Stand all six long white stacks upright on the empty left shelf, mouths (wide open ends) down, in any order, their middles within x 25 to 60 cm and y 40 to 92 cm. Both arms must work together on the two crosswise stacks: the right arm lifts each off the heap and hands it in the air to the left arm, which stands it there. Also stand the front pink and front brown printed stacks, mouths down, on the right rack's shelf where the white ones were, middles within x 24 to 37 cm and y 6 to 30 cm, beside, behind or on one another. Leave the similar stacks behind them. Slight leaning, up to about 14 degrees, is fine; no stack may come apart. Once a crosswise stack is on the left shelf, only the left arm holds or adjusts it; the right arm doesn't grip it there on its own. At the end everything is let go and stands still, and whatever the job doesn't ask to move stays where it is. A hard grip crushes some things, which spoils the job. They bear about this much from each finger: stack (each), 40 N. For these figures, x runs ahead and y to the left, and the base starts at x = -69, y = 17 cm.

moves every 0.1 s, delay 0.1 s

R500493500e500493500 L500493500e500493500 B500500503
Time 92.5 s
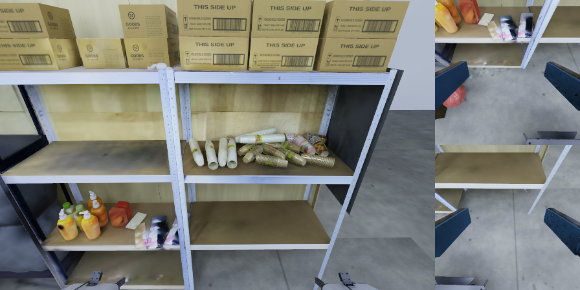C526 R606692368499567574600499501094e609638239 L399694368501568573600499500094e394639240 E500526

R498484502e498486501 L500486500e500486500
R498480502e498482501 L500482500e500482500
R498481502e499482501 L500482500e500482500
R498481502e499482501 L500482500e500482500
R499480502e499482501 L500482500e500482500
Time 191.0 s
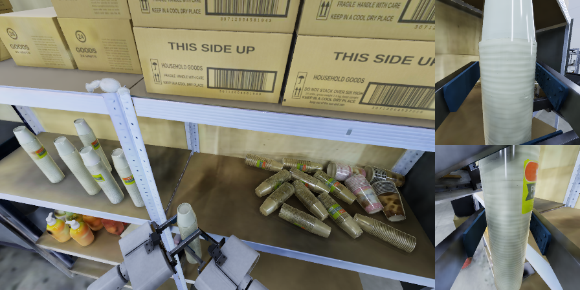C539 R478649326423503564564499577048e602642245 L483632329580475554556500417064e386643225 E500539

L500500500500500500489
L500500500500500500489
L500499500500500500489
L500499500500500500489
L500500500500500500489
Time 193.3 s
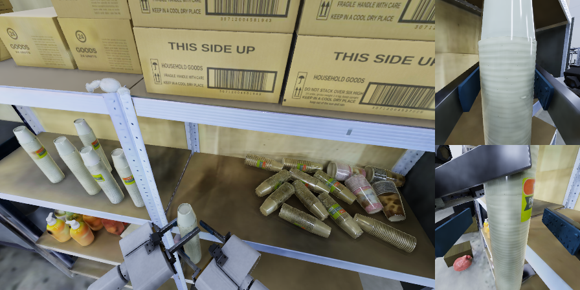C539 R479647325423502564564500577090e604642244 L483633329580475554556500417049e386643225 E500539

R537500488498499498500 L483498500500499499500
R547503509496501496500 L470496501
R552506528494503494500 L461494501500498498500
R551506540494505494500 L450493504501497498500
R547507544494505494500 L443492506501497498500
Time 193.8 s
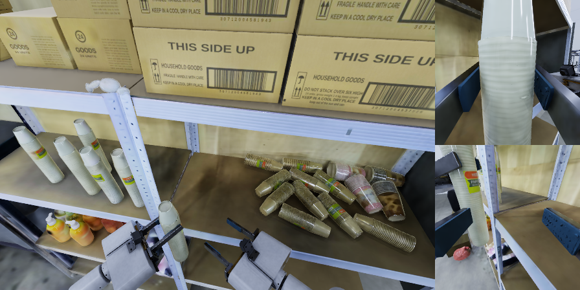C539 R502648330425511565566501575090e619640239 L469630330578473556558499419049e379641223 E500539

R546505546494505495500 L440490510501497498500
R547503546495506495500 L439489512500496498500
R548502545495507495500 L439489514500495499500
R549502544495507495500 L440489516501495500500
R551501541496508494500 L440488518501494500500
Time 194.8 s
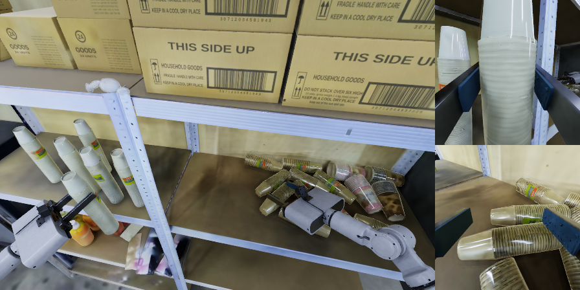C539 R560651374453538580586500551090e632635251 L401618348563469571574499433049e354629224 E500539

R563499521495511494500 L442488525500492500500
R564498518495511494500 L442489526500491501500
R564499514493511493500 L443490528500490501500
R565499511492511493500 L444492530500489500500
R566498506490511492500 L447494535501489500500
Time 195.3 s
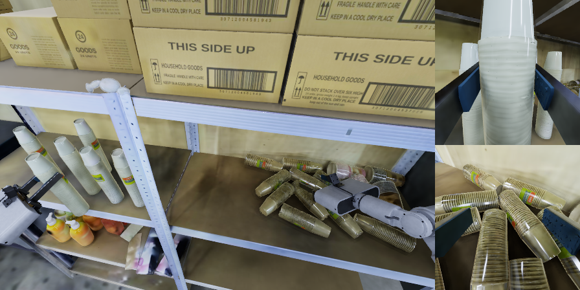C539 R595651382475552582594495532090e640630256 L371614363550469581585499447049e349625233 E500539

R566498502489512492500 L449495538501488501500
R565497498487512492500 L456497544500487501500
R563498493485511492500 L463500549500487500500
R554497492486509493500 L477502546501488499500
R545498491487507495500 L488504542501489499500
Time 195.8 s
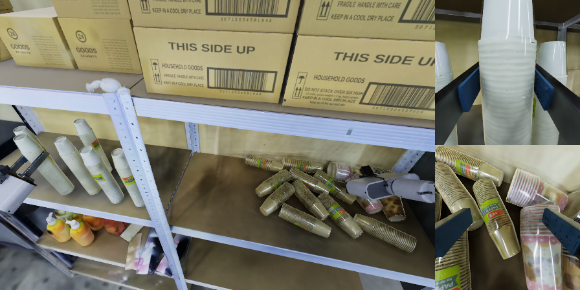C539 R625650380497571570598488516090e649621264 L350614384532470590594500466049e349625248 E500539

R533499493490504497500 L495509528500492499500
R523499495493502499500 L498511516499494500500
R511500497496501500500 L500508507
R503499499 L500502502
hold
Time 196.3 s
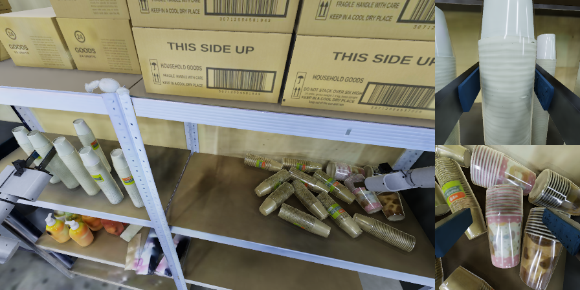C539 R639650377504580560598486511090e653614270 L348619394521471593597498478049e357629257 E500539

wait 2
R498504508500500499495 L500504500
R496508516500499499495 L500509500
R495517518500499500492 L500509500
R498524516500499500494 L501507500
R499524510 L501503500
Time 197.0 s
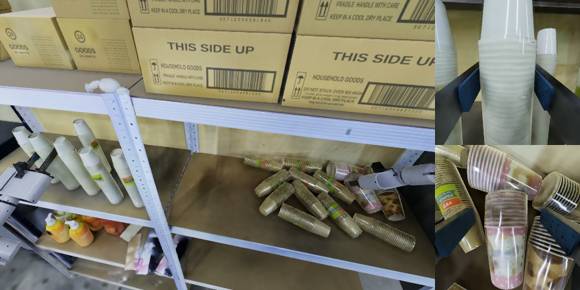C539 R638655383504580560598485513082e649615273 L348621394521471593597500478049e357629258 E500539

R500520506
R501515504
R501512503
R501509502
R501508501
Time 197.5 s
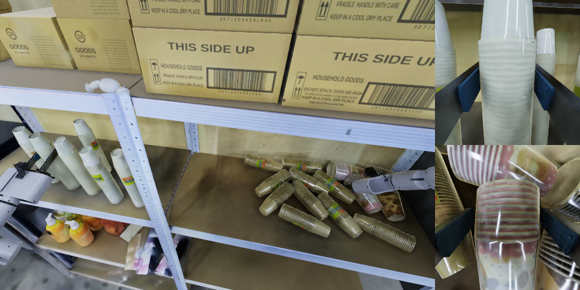C539 R638664386504580560598485513081e646618273 L348621394522470593597500477049e358629258 E500539

R500504500
hold
hold
hold
R500500500500500500495 L500500500501500500528
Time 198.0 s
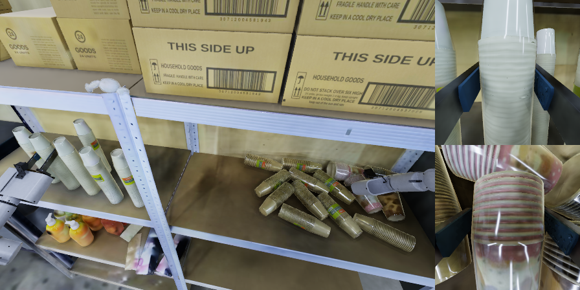C539 R638666386504580560598485513081e646618273 L348621394522470593597500477049e358629258 E500539

R500500500500500500495 L500500500501500500528
R500499500500500500489 L500499500500501500519
R500499500500500500489 L500500500500500500506
R500500500500500500489
R500500500500500500489
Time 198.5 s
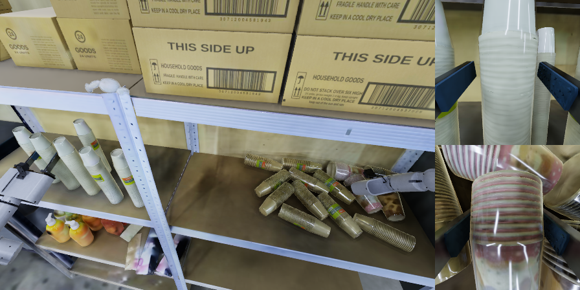C539 R638666386504580560598485513069e646618273 L348622394522470593597500477077e358629259 E500539

R500499500500500500489
R500499500500500500495
R500500500500500500495
R500500500500500500495
R500500500500500500505
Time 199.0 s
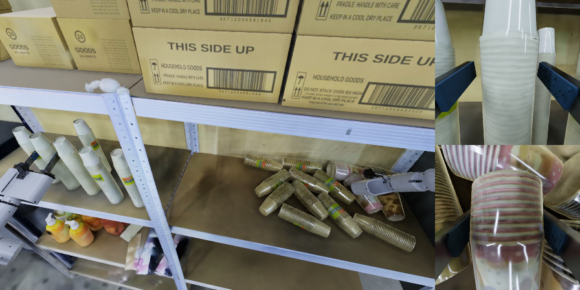C539 R638666386504580560598485513068e646618273 L348622394522470593597500477077e358629257 E500539

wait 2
R500491500 L498499492
R500482500 L496497484
R496470499501500502500 L494498472
R494461497501499504500 L492497463
R478461491501498513500 L489497454
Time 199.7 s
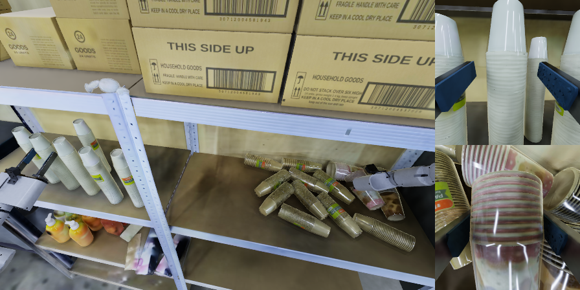C539 R636657385502580560598487514068e647616274 L347620386522469593597500477077e357630250 E500539

R462464486500498520500 L488496447
R454474483497499524500 L489497452
R451480482495499526500 L491498459
R450485482492499525500 L493498469
R449489483490500525500 L495499478
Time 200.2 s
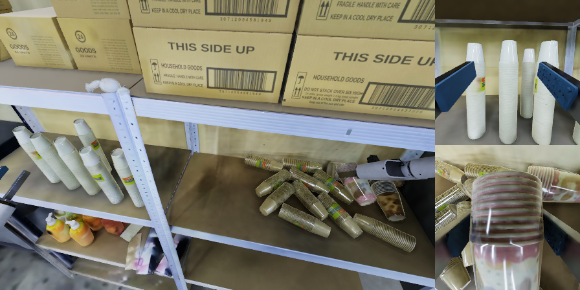C539 R615642378469577556595527515068e648615275 L341619362521470593598500478077e355629228 E500539

R448492485488501525500 L498499489
R449494485486501524500 L499500497
R448495486484501523500
R447497488483501522500e469509515
R446498490481502520500e465508516
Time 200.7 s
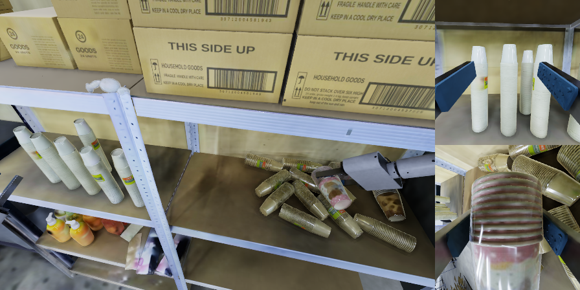C539 R585639369435567537571571497068e636619281 L339618358521470593598500478077e354628224 E500539

R445499491480503519500
R444499493480503517500
R444501493479503516500
R444502495478504514500
R443504496477505512500
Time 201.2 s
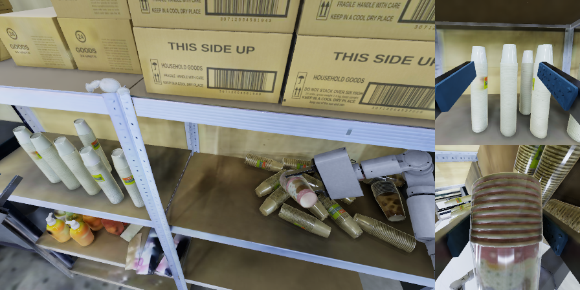C539 R556639366418554519544581461068e618622288 L339618358521470593598500478077e354628224 E500539

R442505497477505511500
R442505497477506510500
R442506498477507507500
R441508498477507506500
R441508499478508505500
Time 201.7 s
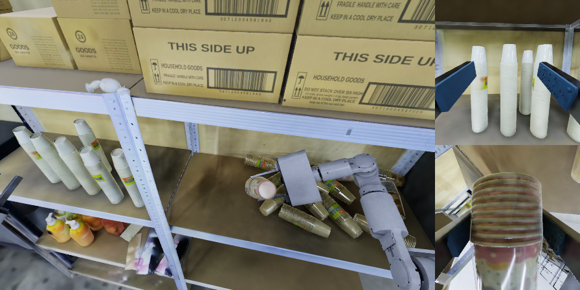C539 R525643365411545508524561424068e598622292 L339618358521470593598500478077e354628224 E500539

R442510498478509504500
R442512498478510503500
R442512498478511502500
R443514497480513502500
R444516496481515501500
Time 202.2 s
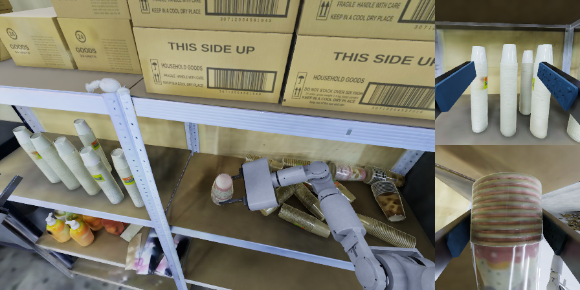C539 R498649365410543508505528404068e580620291 L339618358521470593598500478077e354628224 E500539

R452518496483515500500
R459517497486514500500
R470517497490513500500
R477515497493511501500e493507485
R487514499496509500500e502509488
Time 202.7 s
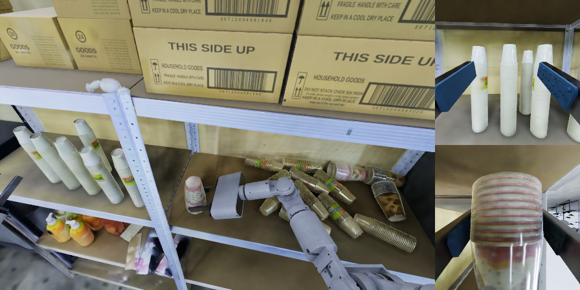C539 R476659363413546520479502402068e565621282 L339618358521470593598500478077e354628224 E500539

R495513501498508499500
R498510500499506500500
R499509499500505500500
R500506500500504500500e510507495
R500505500500503500500e514506499
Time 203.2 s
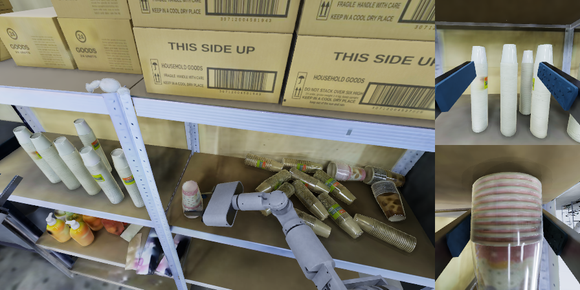C539 R473664363417547529467499406068e565625277 L339618358521470593598500478077e354628224 E500539

R502503501
hold
hold
hold
R500500500500500500522
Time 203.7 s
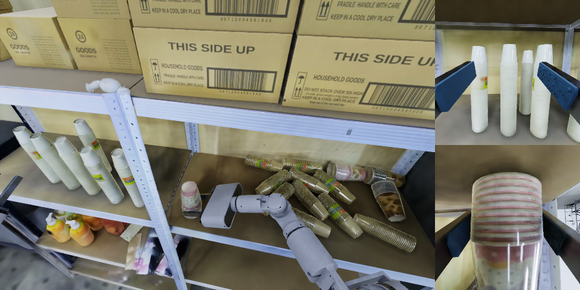C539 R473665364417547531465499406068e568627276 L339618358521469593598500478077e354628224 E500539

R500500500500500500522
R500500500500500500514
hold
hold
hold
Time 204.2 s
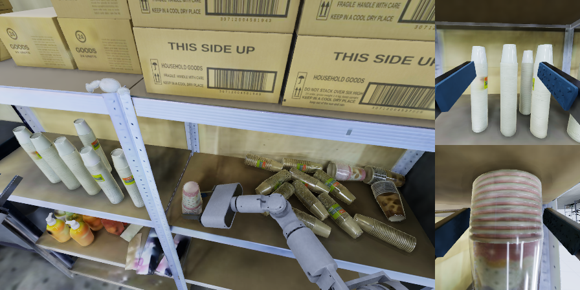C539 R473665364417547531465499406089e569627276 L339618358521469593598500478077e354628224 E500539

hold
R506497498
R512493496
R523489493501497500500
R532485491502495500500e533510502
R544481495507490497500e543505513
R553480497511484494500
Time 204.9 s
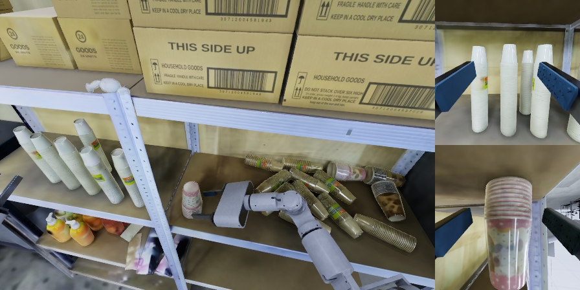C539 R485660360416547527471503404089e578630276 L339618358521470593598500478077e354628224 E500539

R557479502513483493500
R558480502515483493500
R559483502516483492500
R560485502515484491500
R561488501516486490500
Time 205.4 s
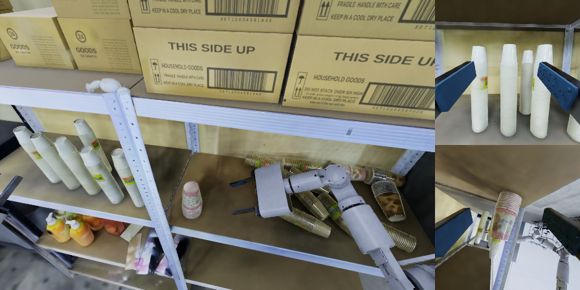C539 R515650360416553513504530405089e601626287 L339618358521470593598500478077e354628224 E500539

R561490500516488490500e536489506
R561493499516489488500e535490503
R561494500517489487500
R562496500517490485500
R561498500516492483500
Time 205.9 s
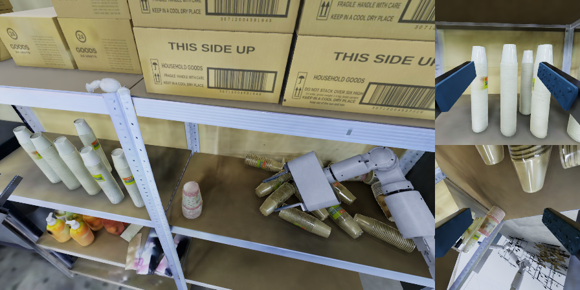C539 R547645359427567513535553423089e622619289 L339618358521470593598500478077e354628224 E500539

R560500501516492482500
R560501502515492481500
R559502503514493479500
R559502504514494477500
R558504505513494476500
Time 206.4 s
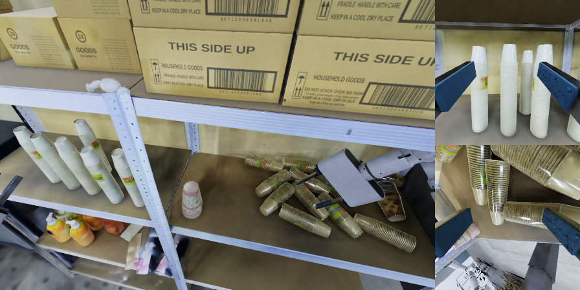C539 R578645360451583525564554446089e640612286 L339618358521470593598500478077e354628224 E500539

R557505506512494476500e520488492
R556506508511495475500e517490493
R555507508510496475500
R555505508509495475500
R556504508508495474500
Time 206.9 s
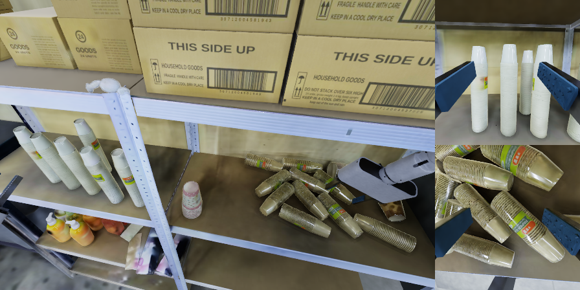C539 R608649363489591540589527463089e651605281 L339618358521470593598500478077e354628224 E500539

R556502509507495474500
R557501509506495475500
R559499509505496476500
R560499508503496476500
R551500507501496480500
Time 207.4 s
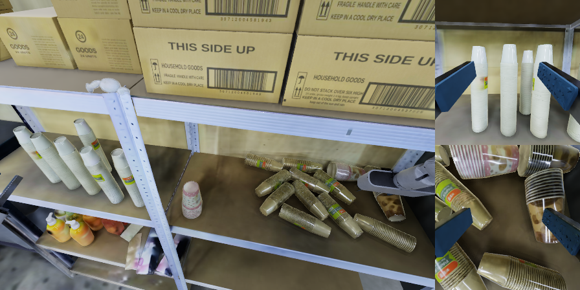C539 R642649368529581551595482474089e659601276 L339618358521470593598500478077e354628224 E500539

R543501506500496484500
R532502505499497488500
R523503503498499492500
R511501502499500497500e503494500
R503500501e503494500
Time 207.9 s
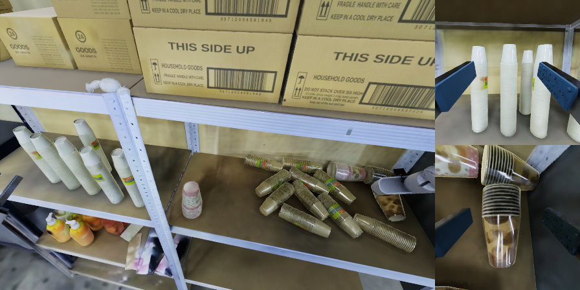C539 R657650370542575551591463479090e661599273 L339618358521470593598500478077e354628224 E500539

hold
hold
hold
R500504507500499499495
R499508515500499499495
R501517517501499499495
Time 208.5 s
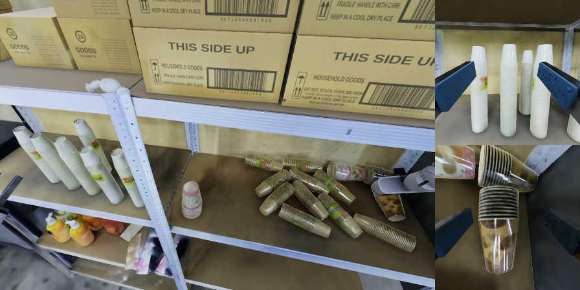C539 R658652373543575551590463479086e661599274 L340618358521470593598500478077e354628224 E500539

R505523516
R507523509
R506519504
R505514502
R504511501
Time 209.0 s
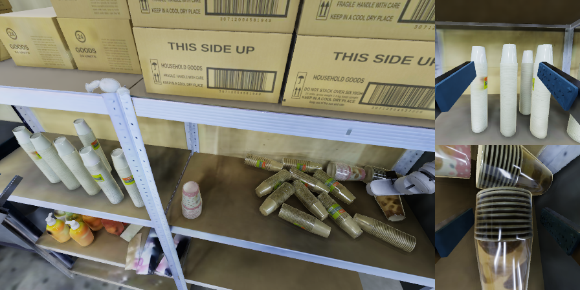C539 R661661378543574552590462479084e658603275 L339618358521470593598500478077e354628224 E500539

R504509501
R503507501
R501503500
hold
hold
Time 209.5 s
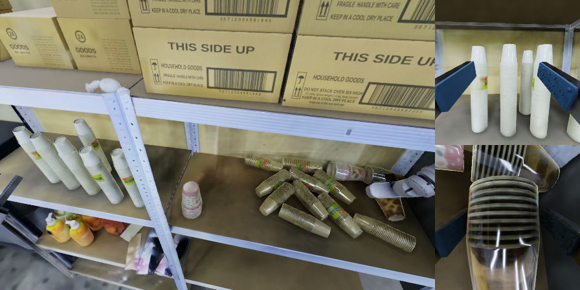C539 R662665378543574552590462479084e657604275 L339618358521470593598500478077e354628224 E500539

hold
R500500500500500500495
R500500500500500500495
R500500500500500500489
R500500500500500500489
R500500500500500500489
R500500500500500500489
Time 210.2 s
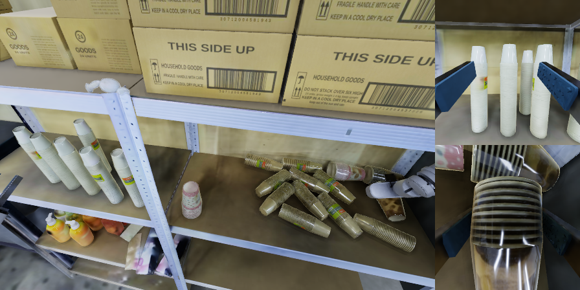C539 R663665378543574552590462479070e657604274 L339618358521470593598500478077e354628224 E500539

R500500500500500500489
R500500500500500500489
R500500500500500500495
R500499500500500500495
R500491500500500500495
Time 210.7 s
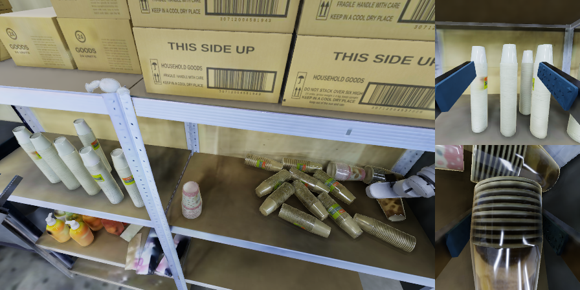C539 R663665378543574552590462479069e657603275 L339618358521470593598500478077e354628224 E500539

R501482500500500499505
R496470499500500501500
R492461498501501503500
R474463496502502511500
R456468493503504519500
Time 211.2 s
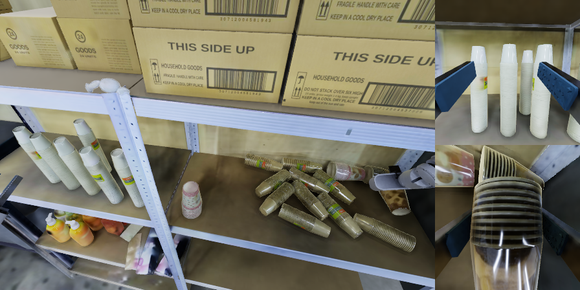C539 R658652378540576552592467479069e659599276 L339618358521470593598500478077e354628224 E500539

R447477491501505523500
R445484491499505524500
R444490491497505525500
R443494491495505525500
R442495490494505525500
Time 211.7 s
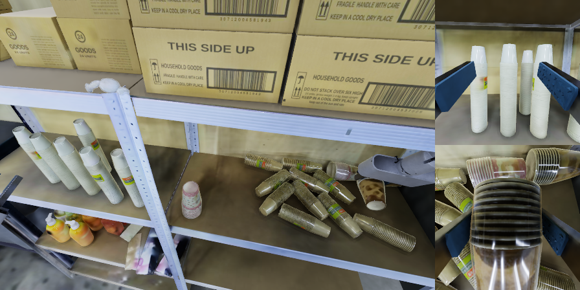C539 R627643373506587548594512467069e656598281 L339618358521470593598500478077e354628224 E500539

R441496490493506525500
R441497489492506524500
R440497489491506523500
R440498489490507522500e472517512
R440498489490507521500e470519510
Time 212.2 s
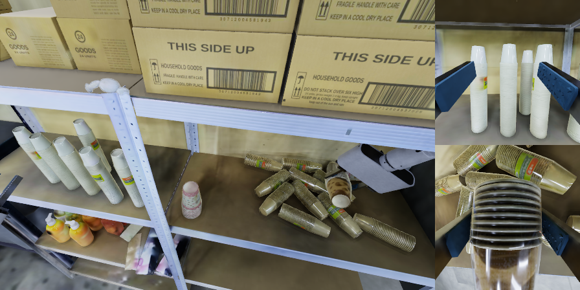C539 R596641368472589537576544452069e646605287 L339618358521470593598500478077e354628224 E500539

R439499489489507521500
R439498489488507520500
R438498489487507519500
R438499490486507518500
R438501490486507518500
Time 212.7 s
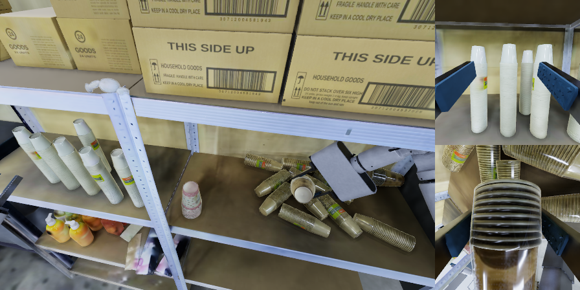C539 R566641363447581525551554433069e631613291 L339618358521470593598500478077e354628224 E500539

R438501490486508517500
R439503491484508516500
R439504491484508515500
R439506491483509515500e453516493
R439509492482510514500e452515490
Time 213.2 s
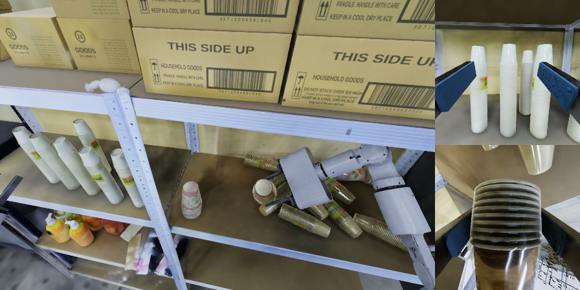C539 R534642358427567514523543413069e611621291 L339618358521469593598500478077e354628224 E500539

R440514492482510513500
R442517492482510512500
R451520493482510511500
R458522494484509510500
R470523496488508507500
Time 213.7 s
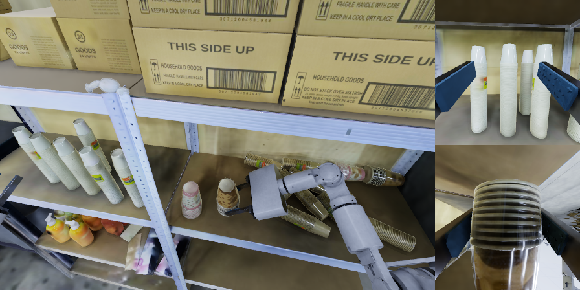C539 R503653355415552509496511401069e589627284 L339618358521469593598500478077e354628224 E500539

R480522497491507505500
R489519499494506504500
R494517499496505503500
R498514500498503501500
R499512500499502500500
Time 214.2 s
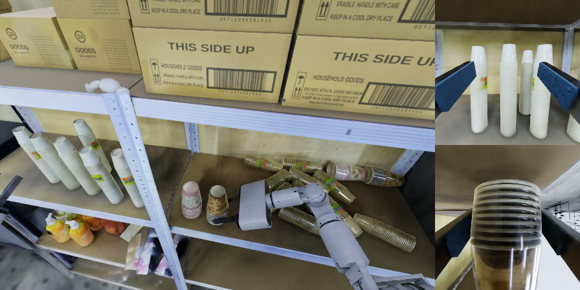C539 R497662354413548512486500401069e583630279 L339618358521469593598500478077e354628224 E500539

R500509500
R500507500500501500500
R500503500
hold
hold
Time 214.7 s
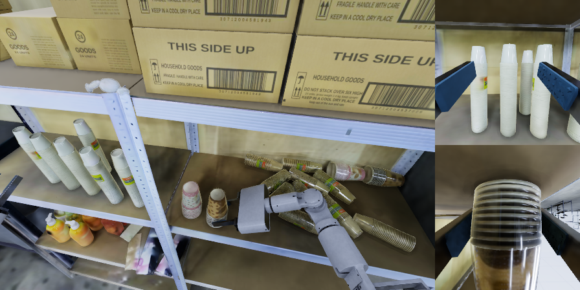C539 R497666355413548514484500401069e583631277 L339618358521469593598500478077e354628224 E500539

hold
hold
R500500500500500500521
R500500500500500500521
R500499500500500500513
hold
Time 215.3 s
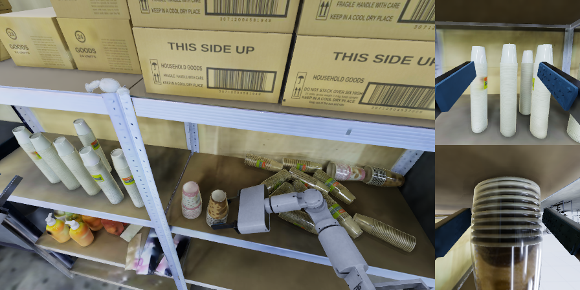C539 R497666354413548514484500401089e583631277 L339618358521469593598500478077e354628224 E500539

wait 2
R507496499
R514492498
R523488497
R530484495
R533483495
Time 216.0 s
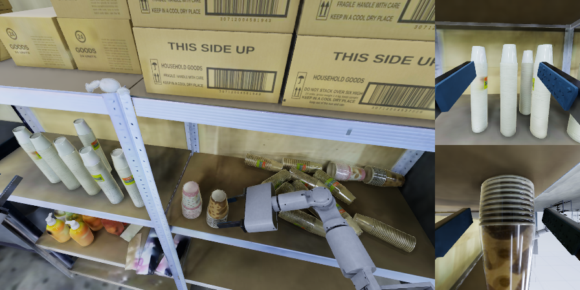C539 R504661354413547514484500401089e587632276 L339618358521469593598500478077e354628224 E500539

R533483495
R526486496
R519491497
R510495498
R503498500
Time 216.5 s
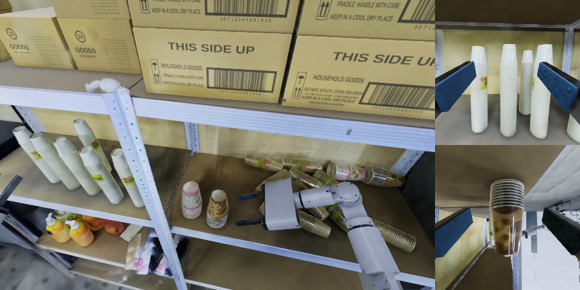C539 R517654351413547514484500401089e595634275 L339618358521469593598500478077e354628224 E500539

hold
hold
hold
hold
hold
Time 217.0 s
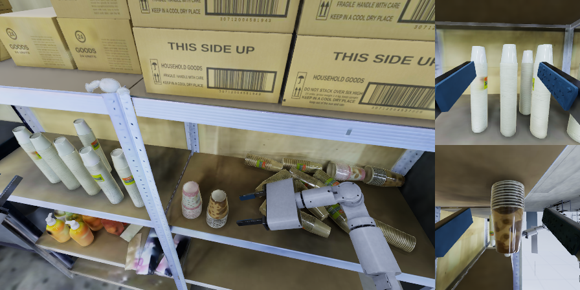C539 R518654351413548514484500401089e596634275 L339618358521469593598500478077e354628224 E500539

hold
hold
hold
hold
hold
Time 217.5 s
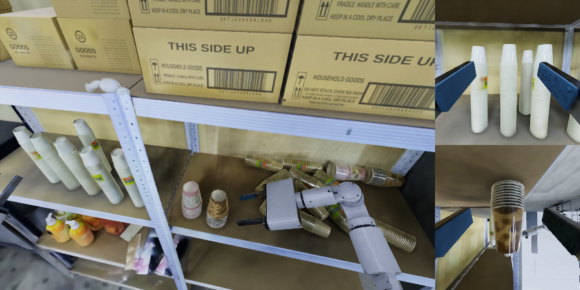C539 R518654351413548514484500401089e596634275 L339618358521469593598500478077e354628224 E500539

hold
hold
hold
hold
hold
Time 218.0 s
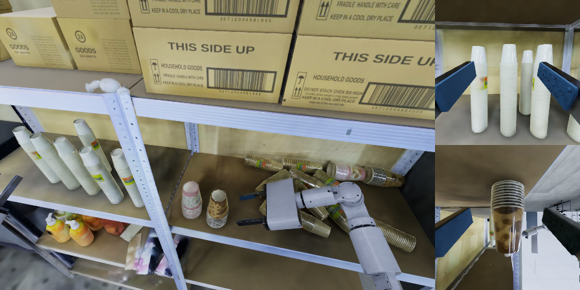C539 R518654351413548514484500401089e596634275 L339618358521469593598500478077e354628224 E500539

done
